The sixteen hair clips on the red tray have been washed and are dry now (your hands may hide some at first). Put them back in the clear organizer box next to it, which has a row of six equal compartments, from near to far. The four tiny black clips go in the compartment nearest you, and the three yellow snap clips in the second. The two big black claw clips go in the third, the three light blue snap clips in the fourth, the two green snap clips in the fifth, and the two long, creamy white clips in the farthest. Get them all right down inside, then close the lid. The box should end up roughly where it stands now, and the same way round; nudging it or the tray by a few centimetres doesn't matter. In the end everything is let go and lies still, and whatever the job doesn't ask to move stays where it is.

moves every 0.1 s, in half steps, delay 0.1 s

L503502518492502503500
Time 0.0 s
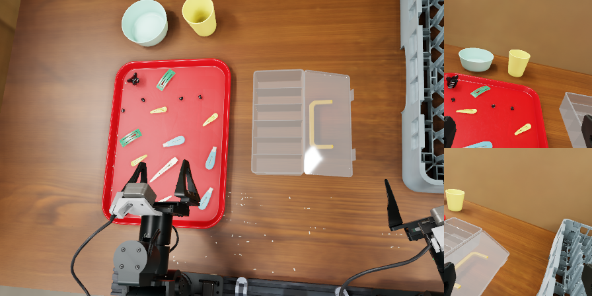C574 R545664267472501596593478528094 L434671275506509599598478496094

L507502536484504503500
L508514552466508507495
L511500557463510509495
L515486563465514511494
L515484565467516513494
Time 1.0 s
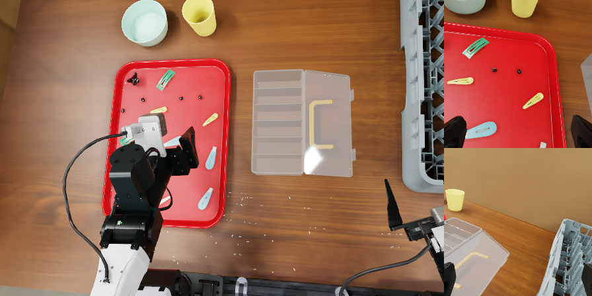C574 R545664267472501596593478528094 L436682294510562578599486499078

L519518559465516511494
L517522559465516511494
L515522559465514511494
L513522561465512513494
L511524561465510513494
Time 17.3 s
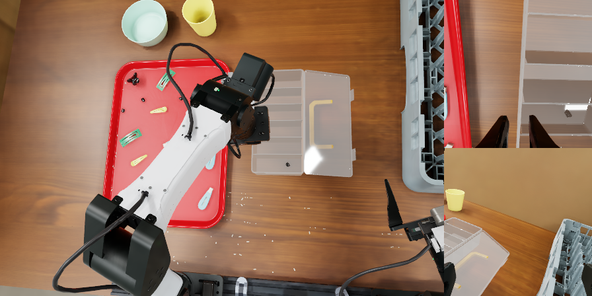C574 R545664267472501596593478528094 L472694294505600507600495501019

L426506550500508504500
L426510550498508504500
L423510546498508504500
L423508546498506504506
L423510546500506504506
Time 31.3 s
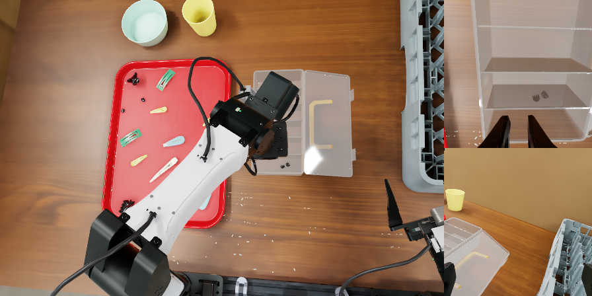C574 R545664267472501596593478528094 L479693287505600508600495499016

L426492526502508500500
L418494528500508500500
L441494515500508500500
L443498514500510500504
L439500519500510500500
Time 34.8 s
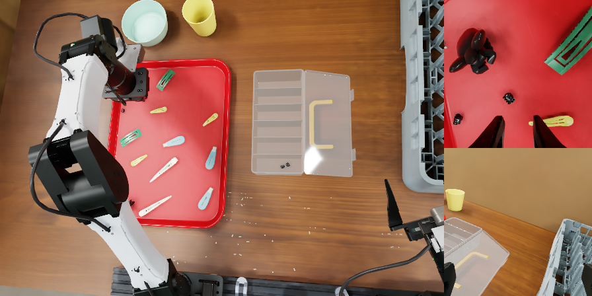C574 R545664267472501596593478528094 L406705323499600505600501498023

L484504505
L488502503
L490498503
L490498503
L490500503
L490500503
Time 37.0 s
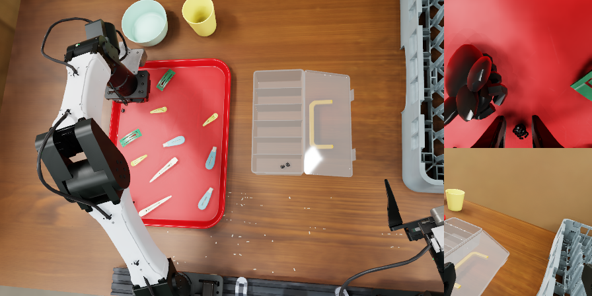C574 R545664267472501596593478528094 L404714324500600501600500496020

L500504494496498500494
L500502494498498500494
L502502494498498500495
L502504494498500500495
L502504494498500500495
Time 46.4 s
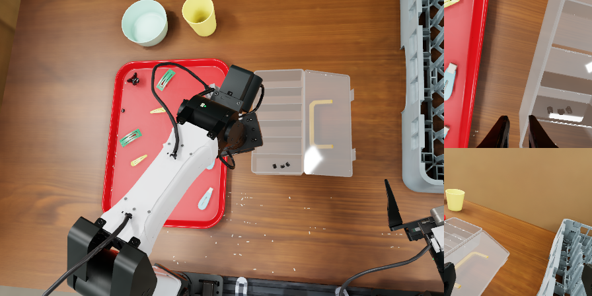C574 R545664267472501596593478528094 L468692289505599510598493520017

L419502510498464498500
L425500510498466498500
L425502510496466498504
L423504512496464498500
L429506514496468498500
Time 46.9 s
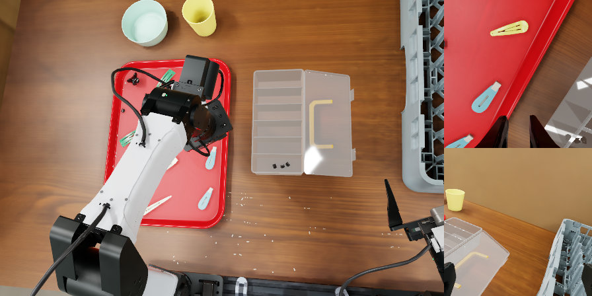C574 R545664267472501596593478528094 L451692295503599510589493544020

L431508517498466498500
L428506524498466498500
L434504523498468498500
L430502528498466498500
L428504528498464498500
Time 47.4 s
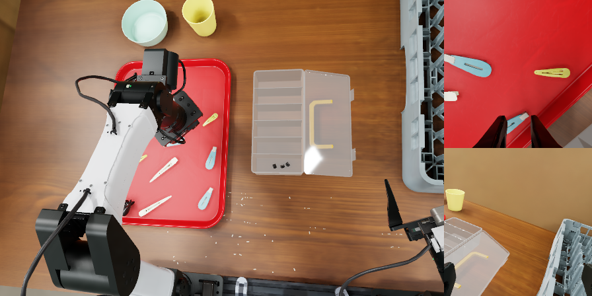C574 R545664267472501596593478528094 L438694299501600509579494561020

L432504523500466498500
L429504522498464498505
L426504524498462498505
L432504523498466498500
L429506522498464498500
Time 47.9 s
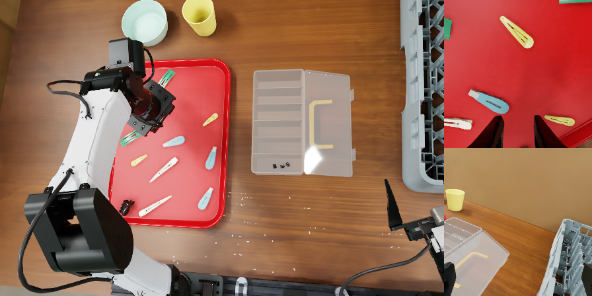C574 R545664267472501596593478528094 L422696306499600509560493580025

L427508522498464498500
L431506521498466498500
L427512520498464498500
L425516522498462498500
L433516517498464498500
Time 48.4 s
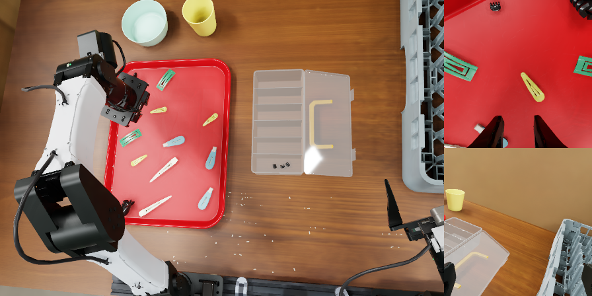C574 R545664267472501596593478528094 L408698313498600509541493591025

L439520515498468496500
L447520512498472496500
L453520512498474498500
L462518505498476498500
L474512502498484498500
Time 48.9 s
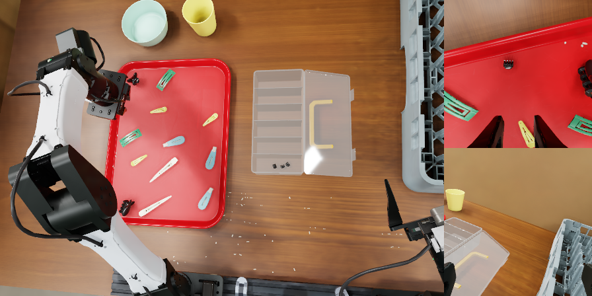C574 R545664267472501596593478528094 L397702317497600507524493597025

L478510502498488498500
L478510500498492498500
L478512498498492498500
L478512498498494498500
L480512500498494498500
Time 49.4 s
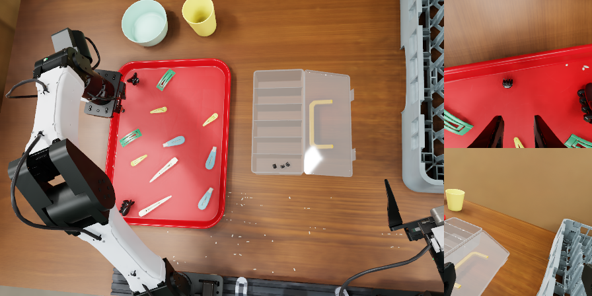C574 R545664267472501596593478528094 L394704318497600507520493598025

L480512500
L482512497
L486508495
L490504495
L492500497
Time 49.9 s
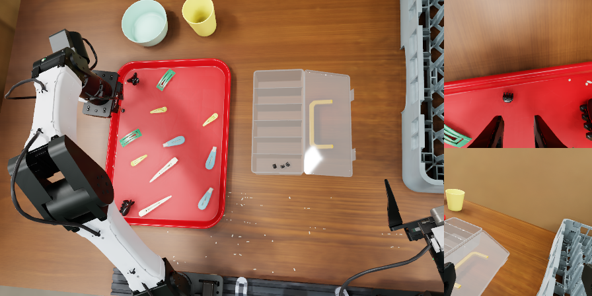C574 R545664267472501596593478528094 L392706319497600506518494598025

L494500496
L496502496
L498502496
hold
hold
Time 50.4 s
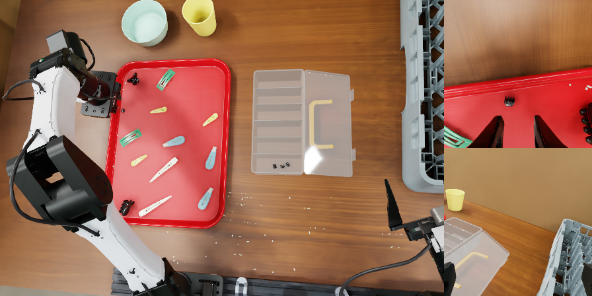C574 R545664267472501596593478528094 L391706318497600506517494598025

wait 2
L502512496498498498500
L500522494496498498500
L499534490494498496500
L501540488492498497500
L501540490492498497500
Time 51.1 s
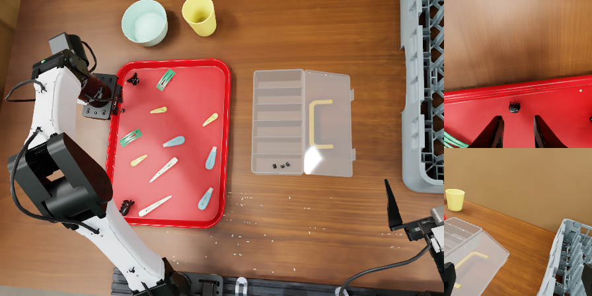C574 R545664267472501596593478528094 L391709317498600504517497599025

L503536492492500497500
L504524494494500496500
L502512500
L500502504502500500495
L500502502502500500495
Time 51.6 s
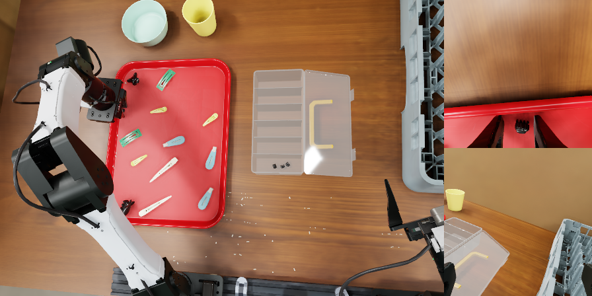C574 R545664267472501596593478528094 L391714316500600499517501599024

L500502500500500500494
L502502498500500500494
L500502500500500500494
L500502498500500500494
L502502498500500500495
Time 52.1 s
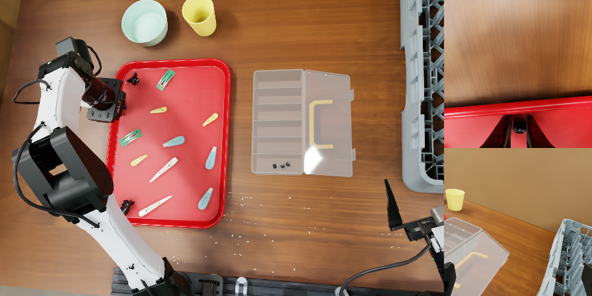C574 R545664267472501596593478528094 L391714316500600499517501599012

L502502498500500500495
L502502496500500500495
L502502496500500500495
L502502496498500500495
L502490496502500500507
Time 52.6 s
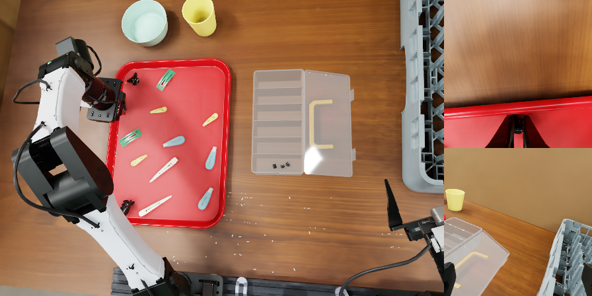C574 R545664267472501596593478528094 L391714316500600500517500599009

L500476498504500502500
L500452500510500503500
L498428502514500505500
L510404501517506507500
L522386498514512505500
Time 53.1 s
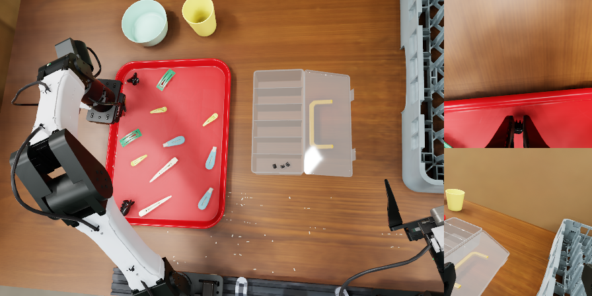C574 R545664267472501596593478528094 L391711315499600501517499599009

L539378489512528505500
L553378482510542505500
L571396480510550505500
L578416476508550503500
L572438474506542504500
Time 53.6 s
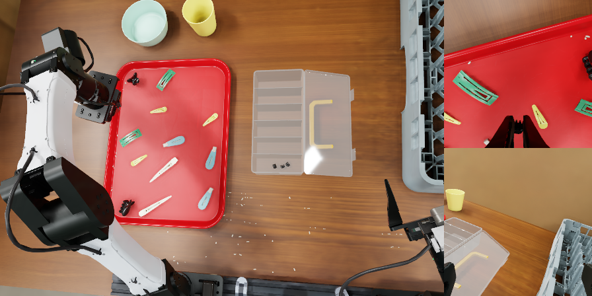C574 R545664267472501596593478528094 L399693311498600506533495594009

L574454468504542502500
L577462464506542502500
L574464466506540502500
L576468468508540501500
L578472470508540501500
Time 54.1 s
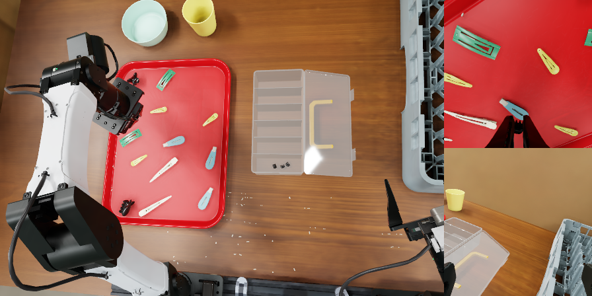C574 R545664267472501596593478528094 L413688303499600505555496583009

L574474470508538501500
L576474470508540501500
L578476468510540501500
L574478468510538501500
L576478468508538501500
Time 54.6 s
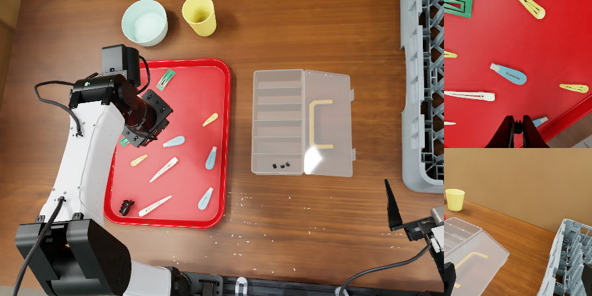C574 R545664267472501596593478528094 L428688296500600506573495568009

L578478466508540499500
L572480468508536499500
L574480468508538499500
L578482468510538499500
L574484468508536499500
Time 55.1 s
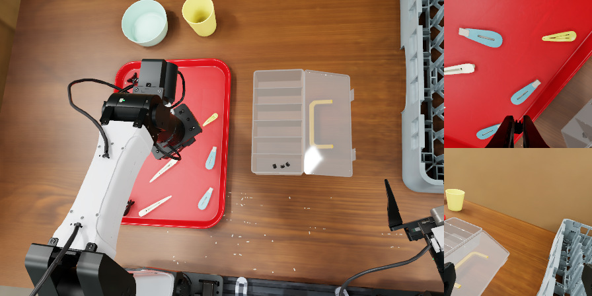C574 R545664267472501596593478528094 L442687289502600507587495549009

L574486470508536499500
L576488472508538499500
L574490472508536499500
L574492476508536499500
L579496480508536497500
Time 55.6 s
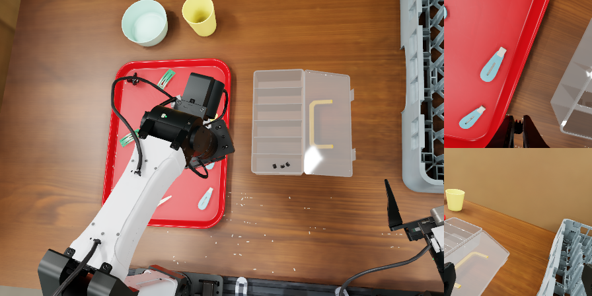C574 R545664267472501596593478528094 L458688283504600508596494527009

L573498482508534497500
L567504485506532500500
L557510489504530502500
L552514492502526502500
L544514495500522502500
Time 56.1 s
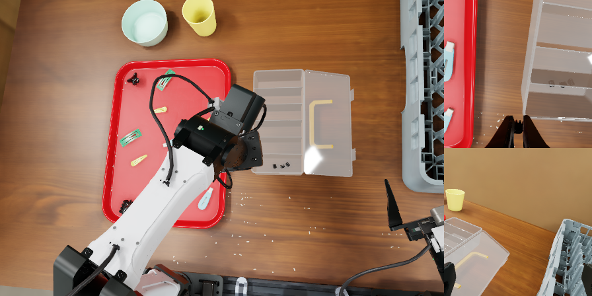C574 R545664267472501596593478528094 L472690280507599511599492507009

L532506498502516500500
L530500502502512500500
L528498502504510500500
L530498504502510500500
L531496506504508498500
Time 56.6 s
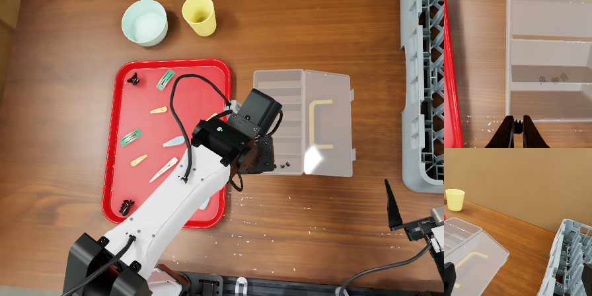C574 R545664267472501596593478528094 L476693278507599509600493500009

L531494508504506498500
L533490509506506498500
L531488510506506498500
L527486512508504497500
L523482514508502495500
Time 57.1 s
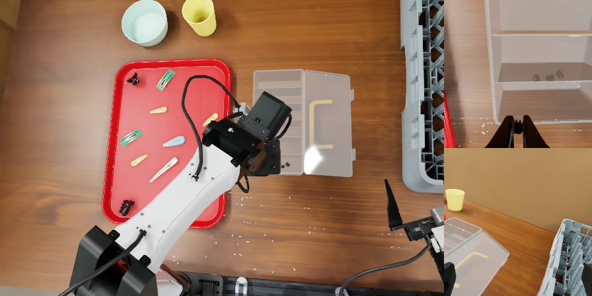C574 R545664267472501596593478528094 L479695277506600507600494496009

L521482512506502496500
L519482513506502498500
L519482513506500498500
L517482513506500498500
L513486509
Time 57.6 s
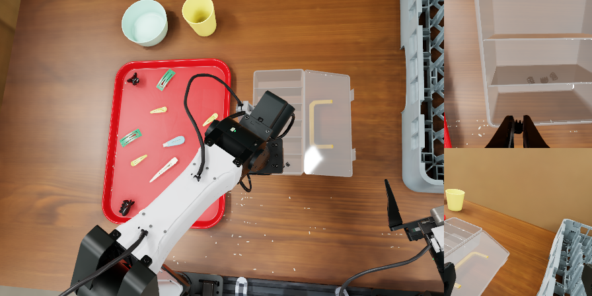C574 R545664267472501596593478528094 L481694279508599509600493495009

L504494504
hold
hold
hold
hold
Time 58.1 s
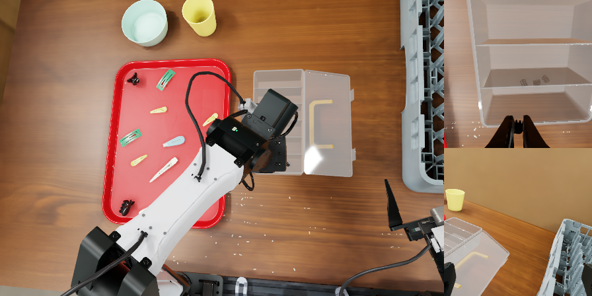C574 R545664267472501596593478528094 L482693279508599510600492496009

L498510502498502502500
L498520500496502504500
L498528500494502506500
L496530498492502507500
L498530500492502505500
L498530500492502505500
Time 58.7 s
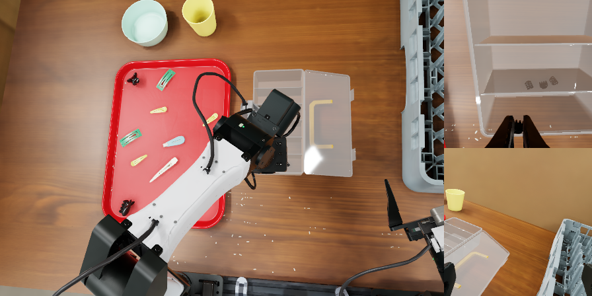C574 R545664267472501596593478528094 L481698279504600506600496496009

L500528502494502504500
L500528504494502504500
L500526504494502504500
L500522504
L500514504498502500514
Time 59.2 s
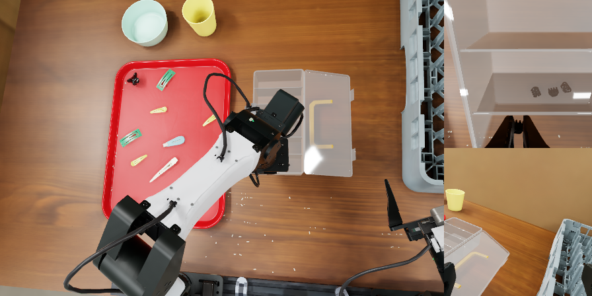C574 R545664267472501596593478528094 L481704278500600500600500496009

L500506504500502500506
L500502504
L500500504
hold
hold
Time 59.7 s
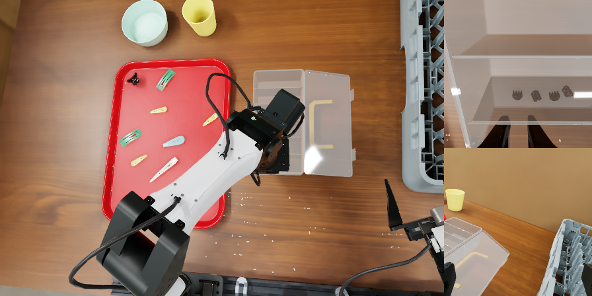C574 R545664267472501596593478528094 L481705278499600499600500496016

hold
L500490502504502498500
L500480502506502496500
L500462502509502491500
L500446504515502489500
L502432502519502486500
L498430500519502486500
L479446508511510493500
L461460517504520500500
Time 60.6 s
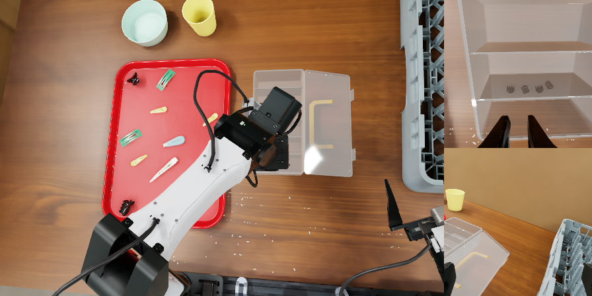C574 R545664267472501596593478528094 L482695280507599509600493494016

L446476532500532502500
L443482547502542502500
L443494547502550502506
L443508543498554506506
L443516541496556506506
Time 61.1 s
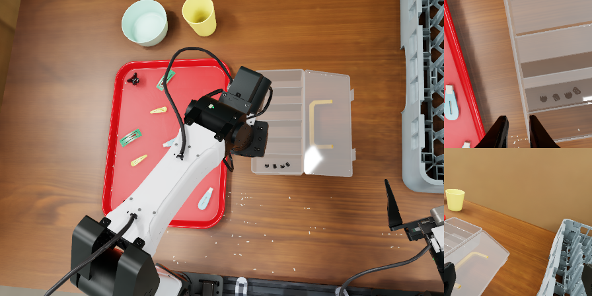C574 R545664267472501596593478528094 L471692289505599510597497477020

L445518542496558506500
L445520540498558506500
L445520540498558504500
L445524540500558504505
L449524542500554504505
